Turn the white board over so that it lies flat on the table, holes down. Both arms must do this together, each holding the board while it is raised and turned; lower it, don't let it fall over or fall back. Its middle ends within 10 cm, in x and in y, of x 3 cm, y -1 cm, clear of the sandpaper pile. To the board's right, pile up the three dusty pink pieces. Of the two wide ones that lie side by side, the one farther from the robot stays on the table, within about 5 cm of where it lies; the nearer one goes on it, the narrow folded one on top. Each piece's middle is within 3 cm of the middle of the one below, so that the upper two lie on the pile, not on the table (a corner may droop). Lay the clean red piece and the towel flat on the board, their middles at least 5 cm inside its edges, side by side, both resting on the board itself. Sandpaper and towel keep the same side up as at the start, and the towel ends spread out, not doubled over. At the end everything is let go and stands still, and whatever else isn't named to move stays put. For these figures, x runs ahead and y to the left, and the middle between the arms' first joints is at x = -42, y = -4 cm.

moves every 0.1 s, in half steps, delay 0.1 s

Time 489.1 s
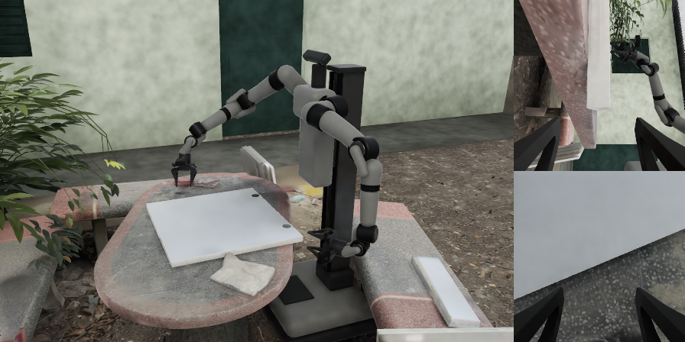C519 R418682727499591459400499501059e486598791 L547696633413500549500400501060e590606626

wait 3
L483500506500498500495
L468500511500498500495
L471498508
L472496500
L473498503
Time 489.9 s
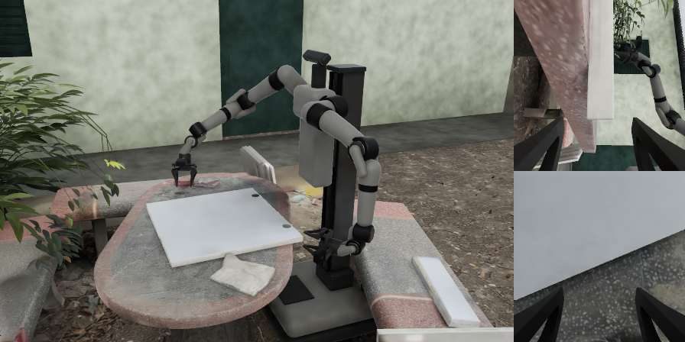C519 R418682727499591459400499501059e486598791 L543697636413501549499400501054e589606626

L470496506
L477496504
L481498504499500502488
L486498503500500500488
L485498505502500501494
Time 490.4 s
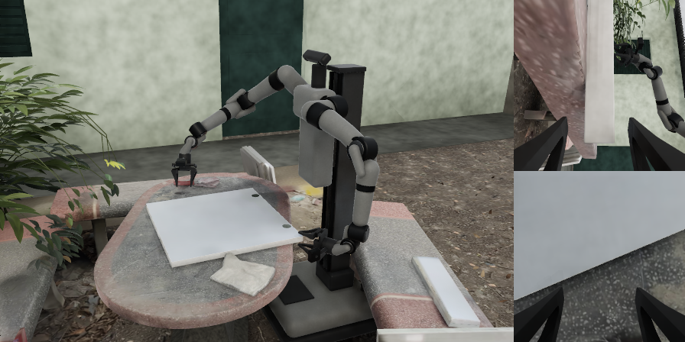C519 R418682727499591459400499501059e486598791 L538696637413501549500400501041e589606626

L486498503e511502500
L489500502e511502500
L497500507500500500493
L501502509501500498493
L498500506501500498462
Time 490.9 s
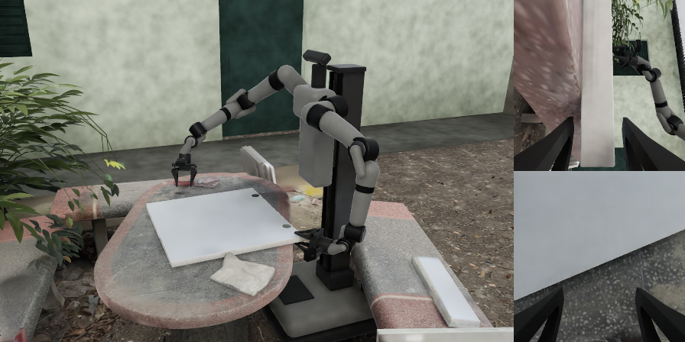C519 R418682727499591459400499501059e486598791 L535696639413499549501400500028e590606626

L498500499500500500466
L500500500500500500480
L501500498500500500480
L501498498500500500480
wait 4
R514482514497496503500 L500494500
R528464528495492507500 L500486500496500499490
R532454544498490512500 L500472500494500498490
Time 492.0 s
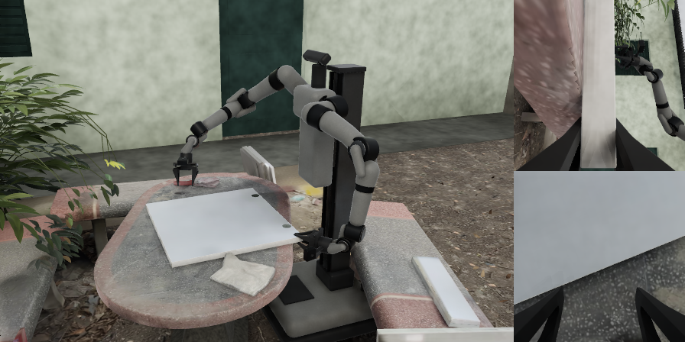C519 R422679727499590456400498497059e489595795 L535696639413501549499400501022e590604625

R534452551499490515500 L497456497494502498490
R540448541494486517506 L490434486493502497490
R543448540494484517506 L486420482490500498490
R548450544496484518506 L481420482493504497490
R551450541493484519500 L481424482497510497490
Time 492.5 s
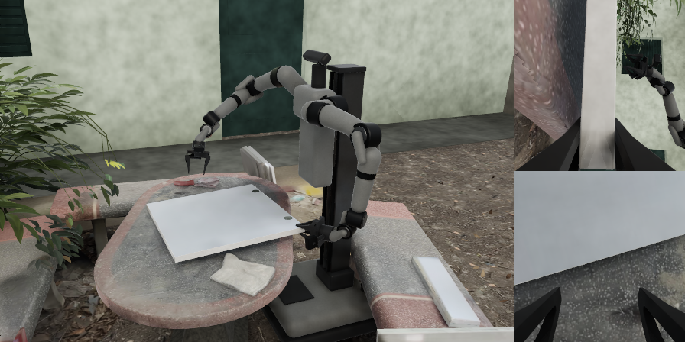C519 R434667736493588452403484485065e498581809 L537685641414510550491401505022e590590623

R552450537492482521505 L479428483502512494490
R554452539494482521500 L480430490504512495490
R554454538496480522505 L481430493507514494490
R555454536494480521500 L478428492507512494490
R554458531494480521505 L475428488504512495490
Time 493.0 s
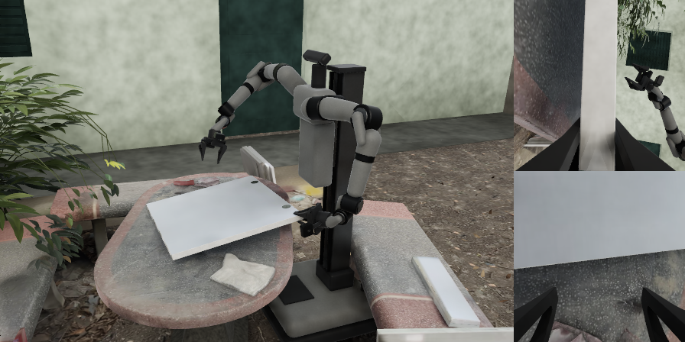C519 R451655744487581443412464469071e513566818 L534671639421517558480402501022e589576623

R554460531494480521500 L473428486504512495490
R533474521497488514500 L478448490503508499490
R532478518497488514500 L478448492503506499490
R546472515495482519500 L475438493506508496490
R561472514493480519506 L470426489508510495490
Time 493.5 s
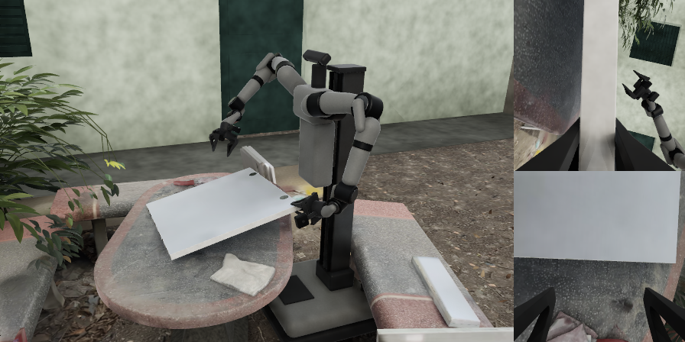C519 R462649747485576437421452461073e522557820 L532662639426520564472404499022e589569625

R550474521495482519506 L466424483506510496490
R546478513495482519506 L465426485508508495490
R541484509496484518500 L466430489508506495490
R528490506498490510500 L469444491505504498490
R523492502499492508500 L472450489504502501490
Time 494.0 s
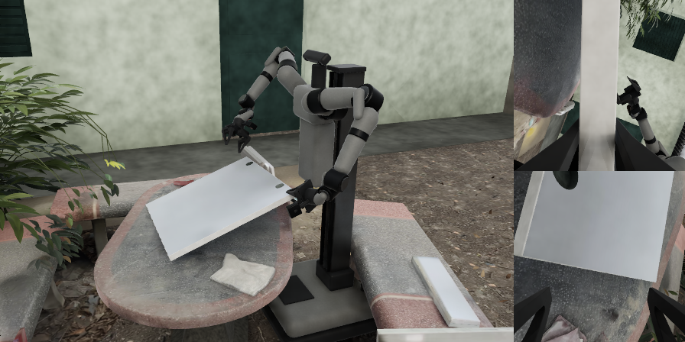C519 R473645750483571432434440455080e530551820 L527650636433524570464407496022e589563625

R522494500496490509500 L471452491506502502490
R522496500497490507500 L473454492506502500490
R516498502500492506500 L474456490
R513498500500494504500 L477464493
R511500498499494504500 L477466493503500503490
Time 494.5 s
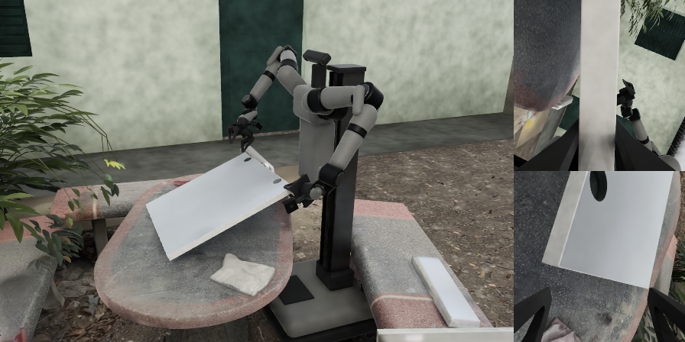C519 R477644750482569429440436453080e533550819 L526646635435524572460408495022e589562626

R511500498499494504500 L477464493
R514502497499494504500e511508504 L477466493
R515502495499494504500e511508504 L478468496505500504490
R503500497500492506500 L478466496505500504490
R500496496500494506500 L478466496504500506490
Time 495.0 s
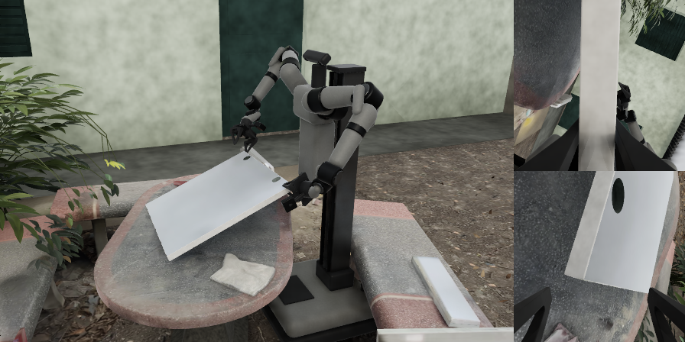C519 R480644749482567428443433453080e535551820 L525644635436525573459409495022e589562626

L480470497502500505490
L480470497502500505490
L482472497502500505490
L482474497502498507490
L482474497502498507490
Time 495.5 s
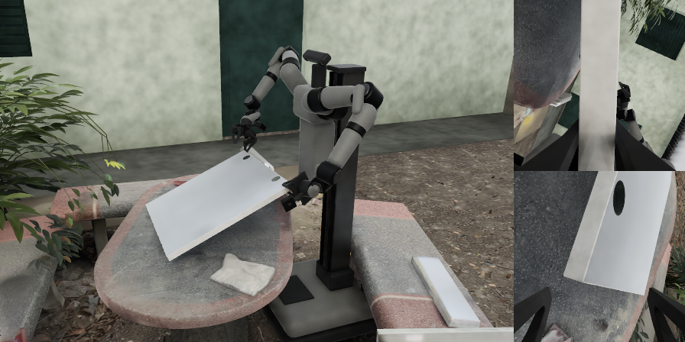C519 R480644749483567428444433451080e534551820 L524644635436525573458409495022e589562626

L482474497502498507490
L482476497504498506490
L485480499502498505490
L487486500502498505490
L490490498
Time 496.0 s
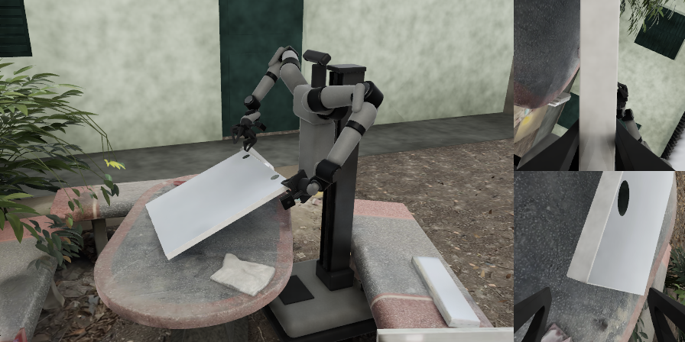C519 R480644749483567428444433451080e534551820 L523642634436524573459409494022e589561626

L492494499
L494494500
L496496499
hold
hold
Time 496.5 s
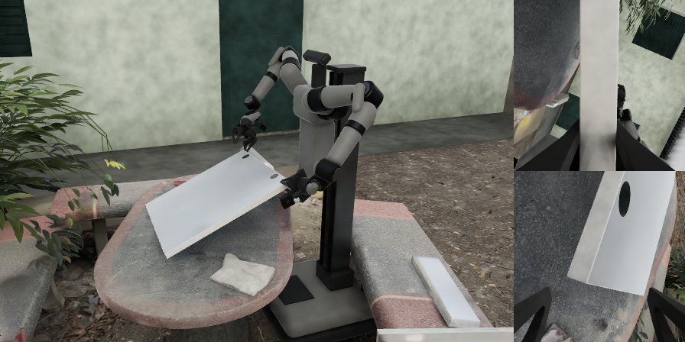C519 R480644749482567428445433451080e533552820 L523641634435523573460409493022e589561626

R498516482
R498530467
R499528468
R502522471501500498496
R497520473
R502518473
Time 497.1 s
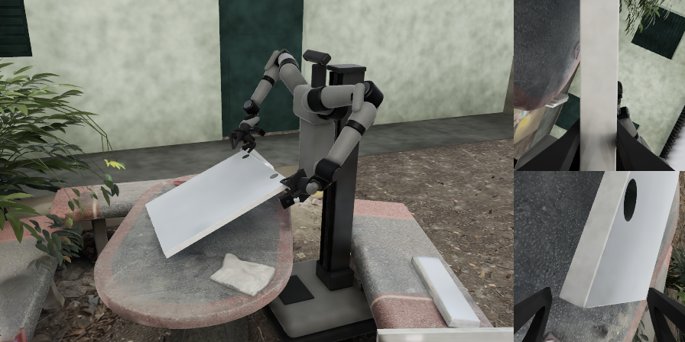C519 R478650743481567428445433451077e528555820 L522641634435523573460408493022e589561626

R505516476
R503514482
R503512486
R502510490502500501492
R499508491502500501492
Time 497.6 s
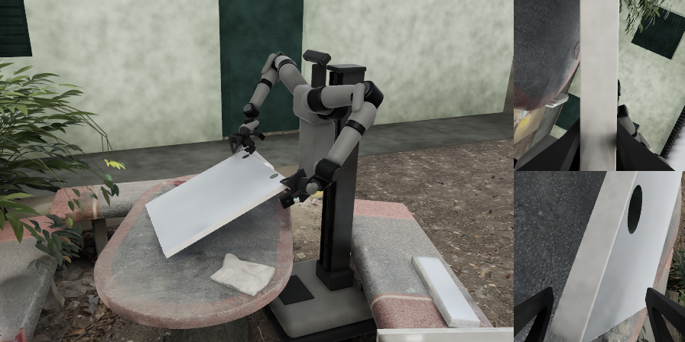C519 R478653740482567428445433451073e524558820 L522641634435523573460408493022e589561626

R502508488
R500508487
R500508489
R500506494500500500460
R501504498500500500460
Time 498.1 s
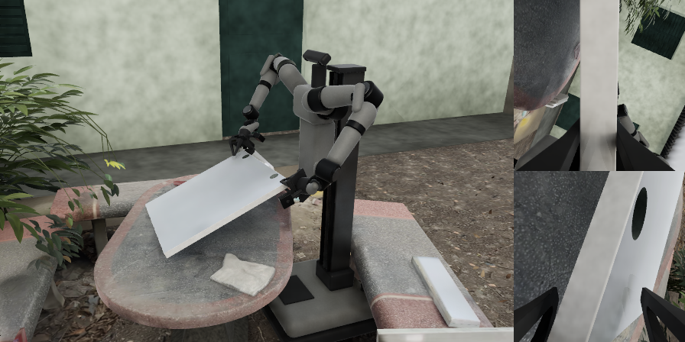C519 R479654738482567428445433451055e523559820 L522641634435523573460408493022e589561626

R498502499500500500460
R501502498503500499460 L500502504
R501502498503500499460
R501502498503500499460
hold
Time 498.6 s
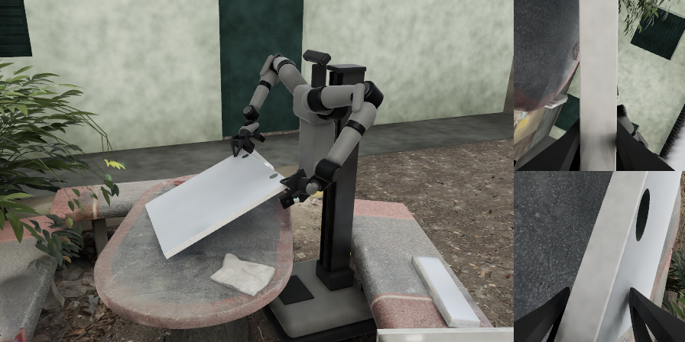C519 R478654738482567428445432451048e523560820 L522641634435523573461408493022e589561626

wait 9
R502504501
hold
hold
R499504502 L500500504
R499504504 L498500506
R497504507 L494500511
R498504510 L491500512
R496504518 L487500517500502500490
R496504522499502497490 L484502520
R495504526 L479500522500504500490
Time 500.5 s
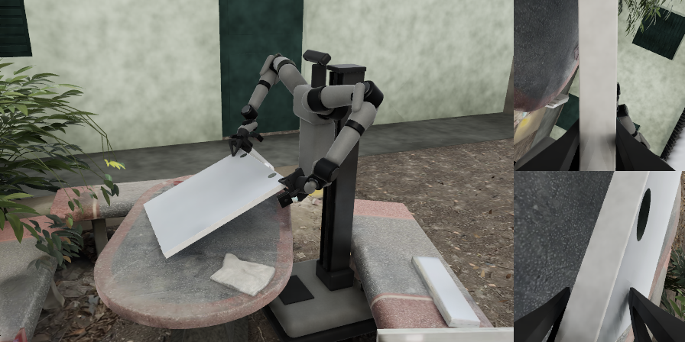C519 R475653741481566428446431451047e523559820 L520641637436524573460409494022e589562626

R496504526500502496490 L476500525
R498506523503502497490 L481510523503502503490
R502508518505500498490 L488518519507500505490
R505508515507498498490 L498526516507500505490
R506508513507498498490 L504526512507498503490
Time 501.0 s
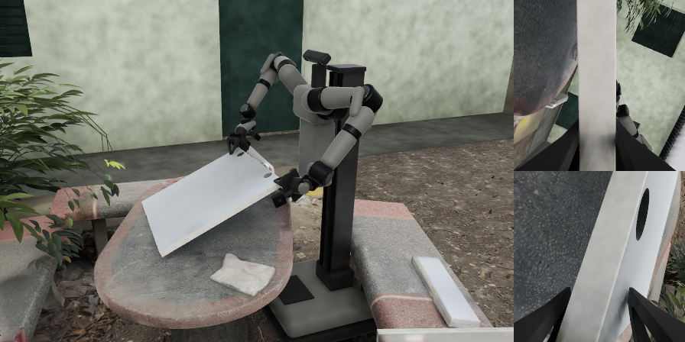C519 R473653745479568429446432451047e524558820 L517644641436521574462408492022e588564625

R507508509507498498490 L507524509506500500490
R509508505505498498490 L504514506
R508510507505498498490 L502512507504500501490
R510510508506498496490 L502512507
R508510507506498496490 L503514508
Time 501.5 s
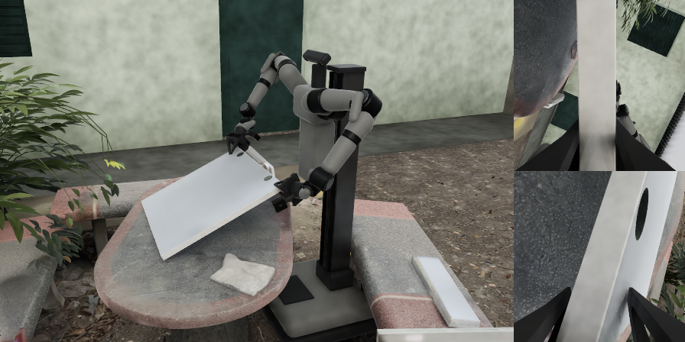C519 R472653746479569431447432449046e524558820 L517647642435518574462408490022e588567624

R510510508505498498490 L503514508504500501490
R511510506 L502510505
R510510508 L501510509
R509510510 L501510509
R510510508 L501510509
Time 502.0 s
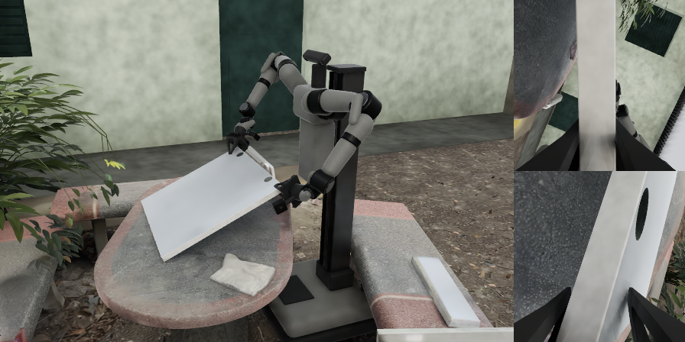C519 R472653747478570431448432448046e524558820 L517648643435517574463408489022e588569623

R511510506 L501510509
R511510504 L502508507
R511510504 L503508508
R511508504 L503508508
R511508504 L504508506
R511508504 L502508505
R512508502 L504508506
R510508502 L503508508
R510508502 L504508506
R509508504 L504508506
R510508502 L502508505
R510508502 L502508505
R510506502 L502508505
R510508502 L502508505
R510508502 L502508505
R510506502 L502508505
R510506502 L500504504503500499519
R510506502 L499498504503500499519
R510506502 L501502503503500499535
L511512500501500498519
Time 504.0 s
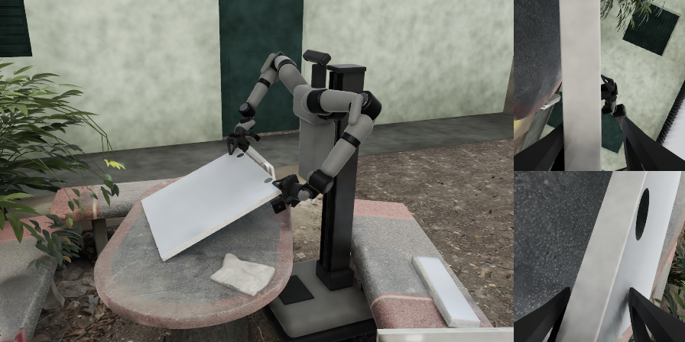C519 R473655747480571432447434447048e524558820 L516647644434515574465407487049e588569623

L529520485500500496521
L547528473498502493512
L563530458497502490512
R494496500 L570532451496502488506
R492496499 L566532455494502487500
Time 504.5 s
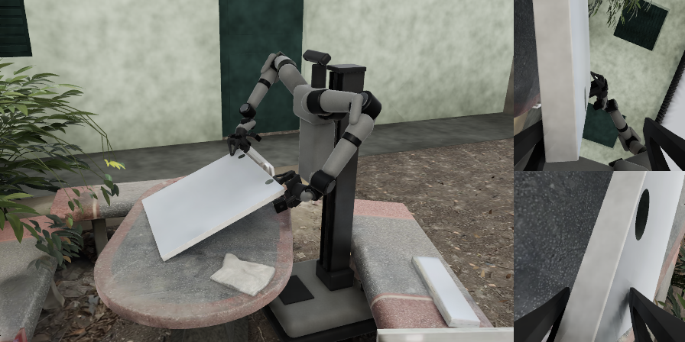C519 R474656748481571432446435446049e524558820 L520644638434509574470406484076e588568624

R492494499 L556534470494502487500
R494494498 L544536487472506511500
R494496500 L536538494450510537500
R494496500 L537536503434514556500
R494496500 L535534498426516566500
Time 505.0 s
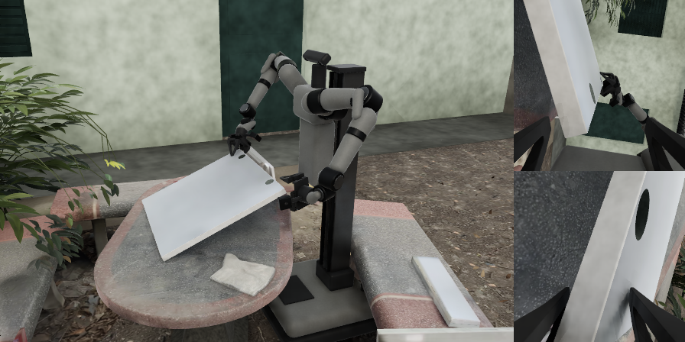C519 R474656748481571432446435446049e524558820 L523645634433510574501401514076e589564625

R494496498 L533530498422516571500
R494496498 L530530499422516571500
R494496498 L531532503424516572500
R496496500 L528534500424514572500
R496496500 L528542500426510571500
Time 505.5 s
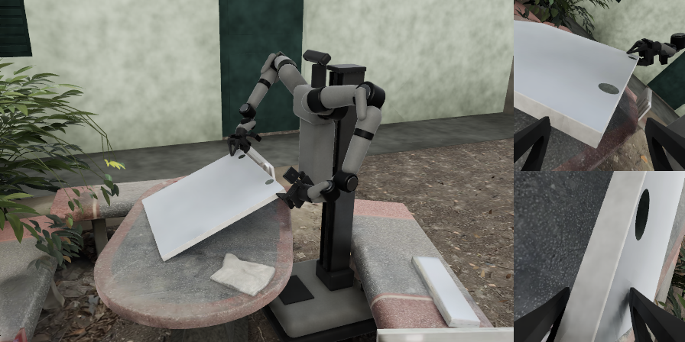C519 R474656748481571432446435446049e524558820 L523644633435512575570469565076e590566626

R496496500 L529540502428512571500
R496498500 L526538505438512562500
R496498499 L524534505445510554500
R496498499 L519528505456506526500
L517520506459506506500
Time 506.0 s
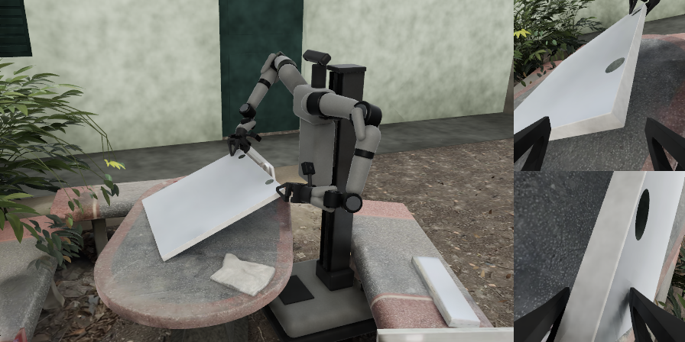C519 R474656748481571432446435446049e524558820 L525647635436516575575534557076e589575624

L512514502458504499500
L513512500456502498500
L516512502460502498500
L517514500461502496500
L518516498461502496505
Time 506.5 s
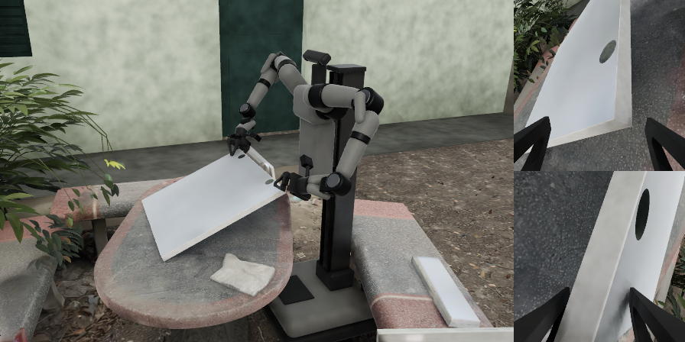C519 R474656748481571433447435446049e524558820 L522645636438541567576554536076e591564627

L517514500461504496505
L518514498460502498500
L516512497462502499500
L518514498462502499500
L516512497460504498500
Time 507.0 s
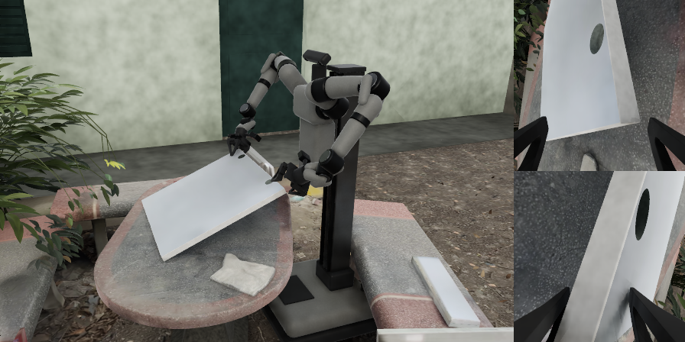C519 R474656748481571433447435446049e524558820 L520644637440561552576564512081e596553633

L518512498460504500500
L517512496460504500500
L521516495477500498500
L522516493493500495500e512504507
L524522492e508508501
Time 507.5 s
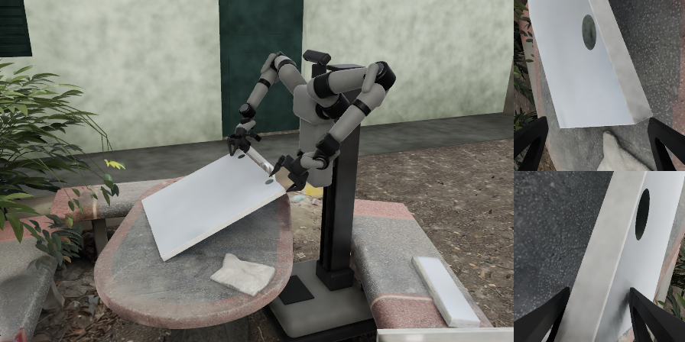C519 R474656748481571433447435446049e524558820 L520643638441571537575566494081e601548638

L518520492
L517518496
L521520495
L515514495
L510510497
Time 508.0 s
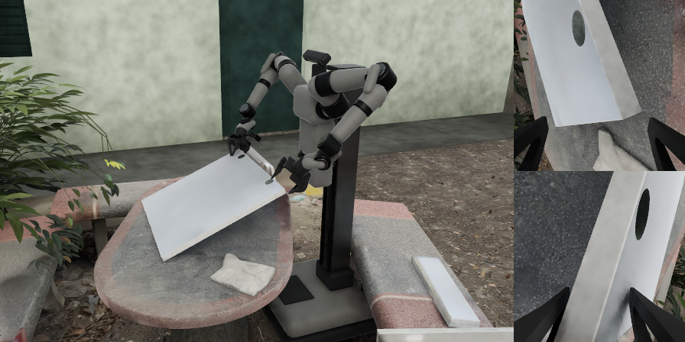C519 R474656748481571433447435446049e524558820 L521644637441572537576565493081e602548639

L506506500
L504504501
hold
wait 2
L488518508499498502500
L477532515
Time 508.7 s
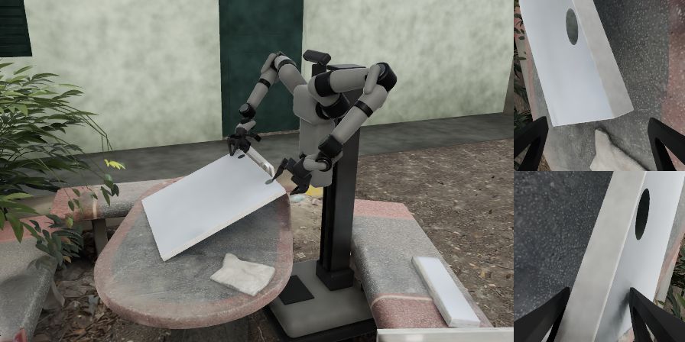C519 R474656748481571433447435446049e524558820 L521646637441572536576565494081e601549638

L478530518
L482522514500500500496
L482522513
L484520515
L486516514
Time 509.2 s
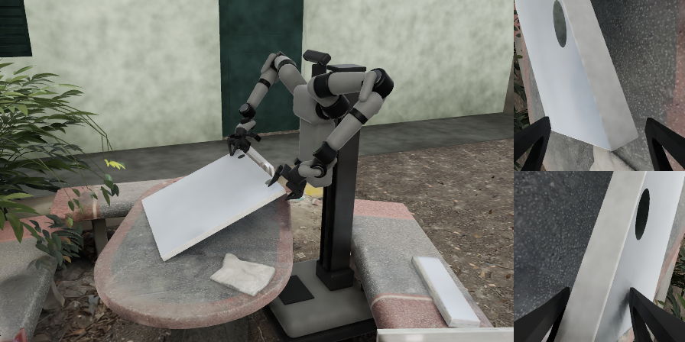C519 R474656748481571433447435446049e524558820 L517652640441572536576565495077e599553634

L489514511
L493510508
L493508506500500500492
L492508503499498502492
L492508505
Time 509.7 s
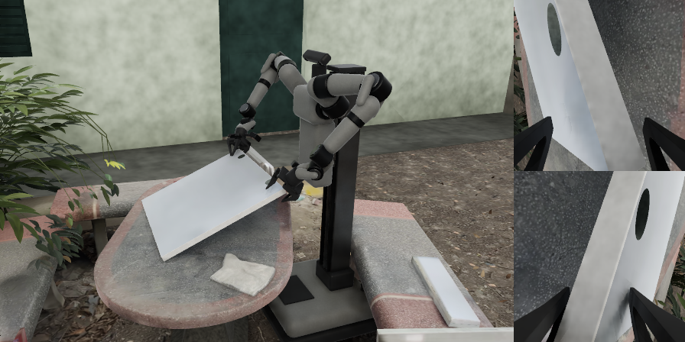C519 R474656748481571433447435446049e524558820 L515655641440572536576565495068e597555633

L492508505
L492506505
L494504504500500500460
L497500501498500499460
L498500499498500499460
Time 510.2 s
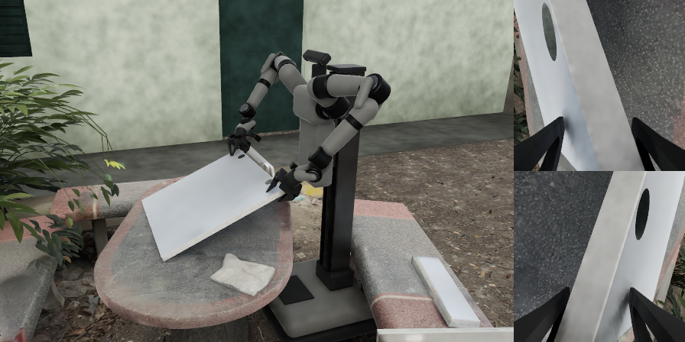C519 R473655748481571433447435446048e524558820 L514656642439571536575566495050e596556632

L500502500499500497460
L500502500499500497460
L501502498499500497460
hold
hold
hold
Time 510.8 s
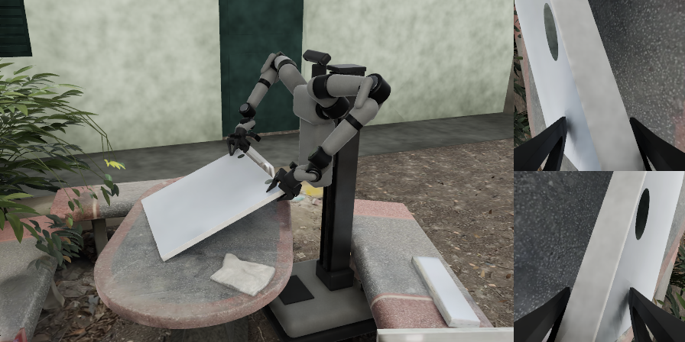C519 R473655748480571433447434446048e524558820 L514656642440571536575566495050e596556632

R504502501
R504502501
R504502500
R504502500
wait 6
R498490499498500499490 L499494497502500501490
R494482498496502499490 L497484497503500503490
R489462496490502498490 L491466495509498505490
R481446495485502501490 L483450494513496511490
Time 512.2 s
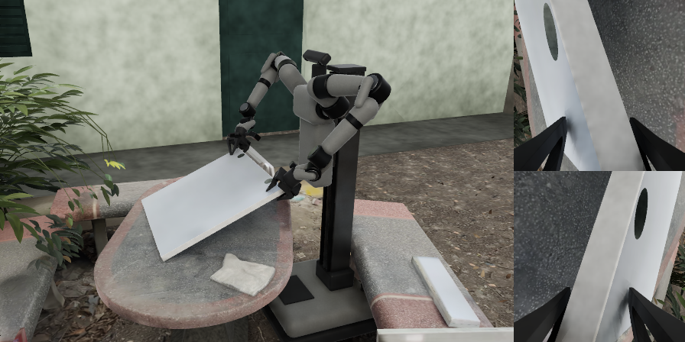C519 R473653748481570431445434449046e525557820 L513654642439570537575566497048e597556632

R467428492480504501460 L475432493517496513460
R461418490478504500460 L470420489520496514460
R455408489477504498461 L464410487522496515460
R451404488477504498464 L463408486522496515463
R453404489477502493468 L466406487525498512466
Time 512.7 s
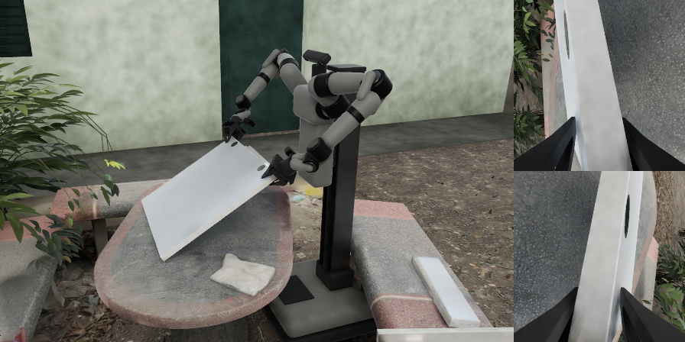C519 R465633745481556419439429465029e528554820 L505634639432557546568572513030e598553634

R457402488476500491471 L468404488529500509470
R466410494480498490474 L478412492526502505473
R475420497485496490476 L486422492521504501475
R488434504489496489477 L496436499517504500477
R495444507493498491478 L506446500515504499478
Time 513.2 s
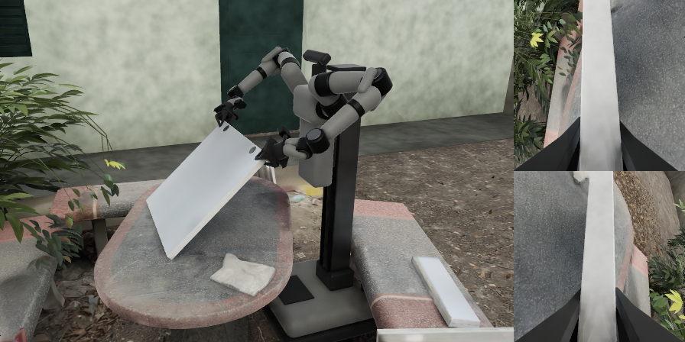C519 R461617742489546412432432472023e529552820 L501618638433549557570568524023e598551634

R498448510495498490478 L508450501516504497478
R496448509495498490490 L506452500513504494490
R496450509495498490490 L505452498512502496490
R494452511494500487490 L505454498514500497490
R489452511494504487490 L501454498515498495490
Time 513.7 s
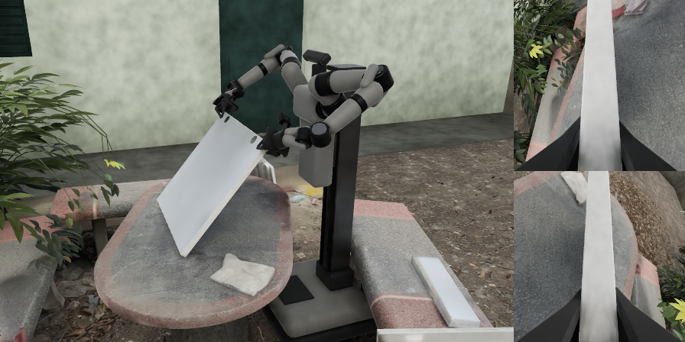C519 R463607743499545411424441472023e531550820 L503609639439546565576559529023e599549636

R488450510494506487490 L497454497515498495490
R479450509495506485490 L488450491515496495490
R472448506494506483490 L483448487517496494490
R463448503493506480490 L474448484520496493490
R457448501493506478490 L466448483521496491490
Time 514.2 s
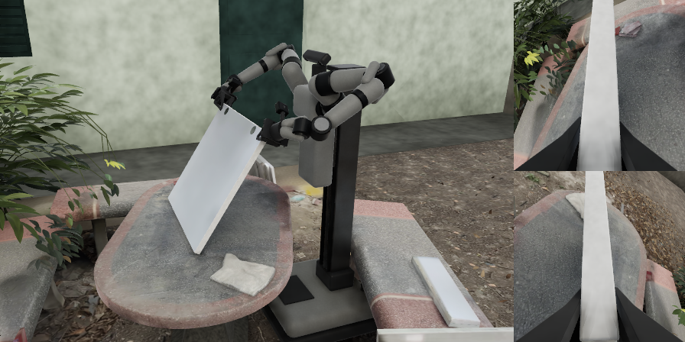C519 R461597743508541409415456472023e530549819 L501598639447542573583544535023e599549635

R439454492493506480490 L448452474519494490490
R426460487493506480490 L434458471518492492490
R430468488494508483490 L440466471517492496490
R430474486494508483490 L439472470517492496490
R422474486493508480490 L431468468517492494490
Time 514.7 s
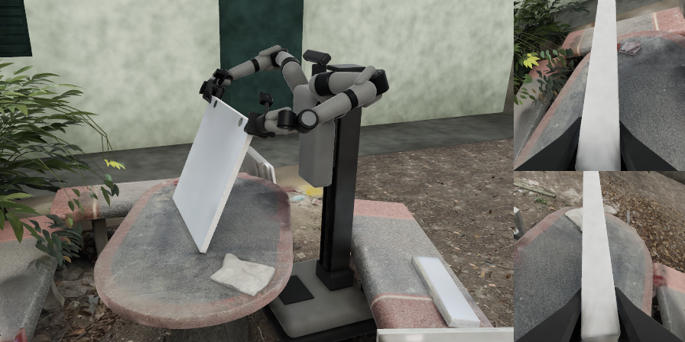C519 R448589738515538409409468472024e521554818 L488591634451539578587530540024e592554630

R425478489492510482490 L437474468515492495490
R426482487494510483490 L437478470517492494490
R420484485495510479490 L429478467518490492490
R423486490494512481490 L434482466517488494490
R426492487493510480490 L435486469517488494490
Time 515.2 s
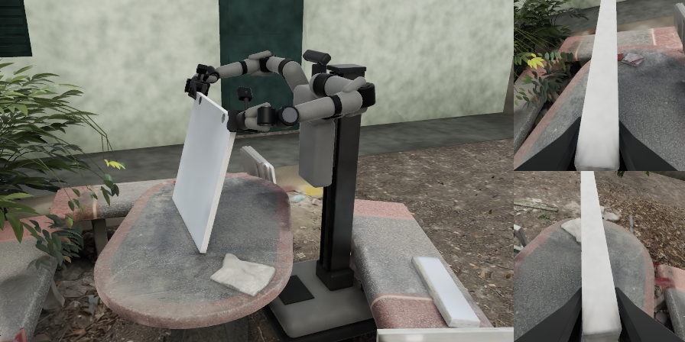C519 R435585733517534408406479474025e509559815 L475586630453535581588520542024e582561625

R420494485493510478490 L427488466519488490490
R438498494496510483490 L446492469513490494490
R458504499499510487490 L461498479508492497490
R461506500500508487490 L463500480506490496490
R461508502499508491531 L466500477505490498533
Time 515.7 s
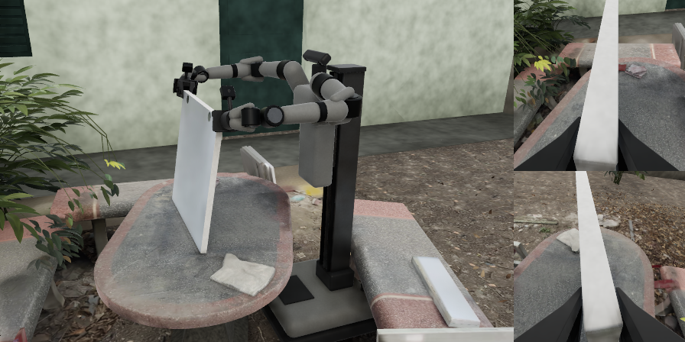C519 R424583729519530406403488477026e500565809 L465584626454531583589511545025e572568622

R467512502498506495531 L471504481504490500533
R470526501500506496528 L472518483503492503529
R473540498499504497508 L471528487502494505508
R474566495495502496500 L471550487504494506500
R476584495493502495500 L471564487506496507500
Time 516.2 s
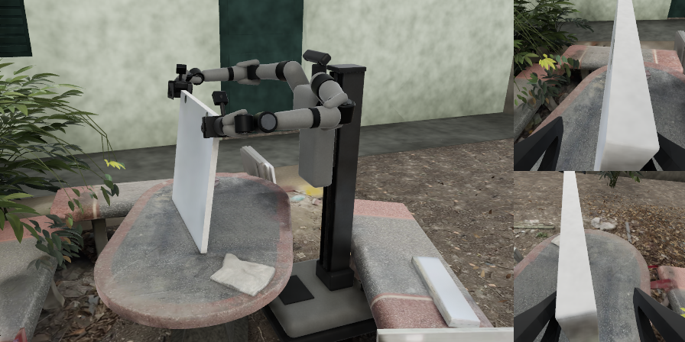C519 R419586728517526405403489479056e496569806 L460590624453527584588508547056e566573621

R481570499498502495500 L477550487505494504500
R484568498497502497500 L480552490505494504500
R484568498494502500500 L478556490503494508500
R485570501495504496500 L480552486504494506500
R487584500497502492500 L479560492505494504500
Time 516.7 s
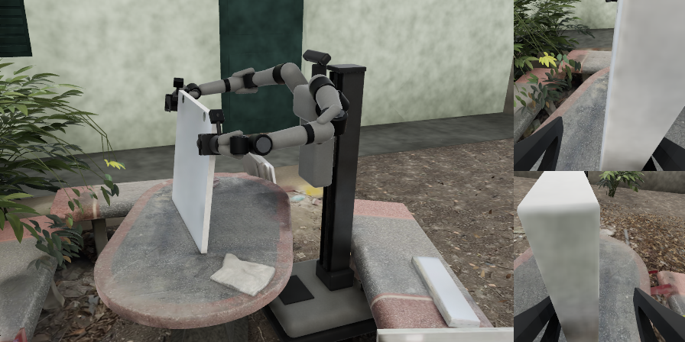C519 R416603726518519404403490480056e491580803 L457605623453521586588507547056e561584622

R485578499495502496500 L478560492506494507500
R486570497494502498500 L478556490506494507500
R492568499495500496500 L482552491505494504500
R493554502 L484538492502494505500
R494544500499502497500 L485528490502494505500
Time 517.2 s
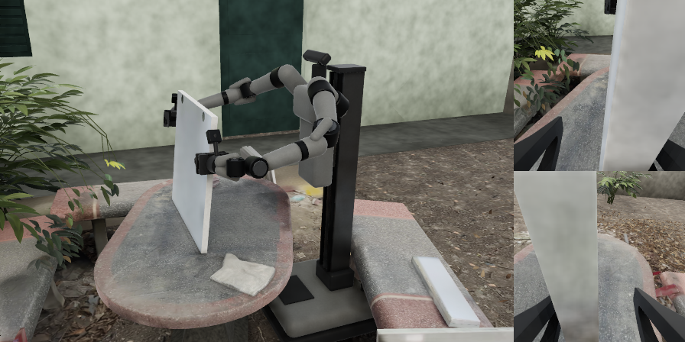C519 R413615725518514403402490480056e489589800 L454617623453515587588508547057e556592623

R496538500 L486524491500494504500
R495532502499502497500 L486520491500492504500
R498528506499500497488 L490514492500492504488
R502528507501502498488 L495510492499492502488
R502526507501502498494 L495508490499492502494
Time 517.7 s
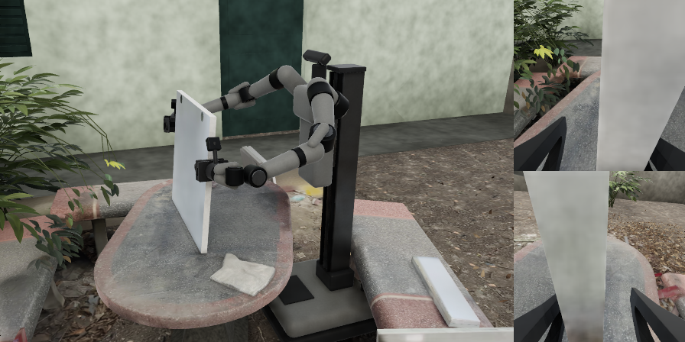C519 R413619725519512402402490480044e488592798 L454621623453513587588508546043e554596624

R502524507 L495508490500492504500
R504524506 L495508492500492504500
R503524508 L497510492501494503500
R504522506 L493504491500494504500
R502518505 L492500493499492504500
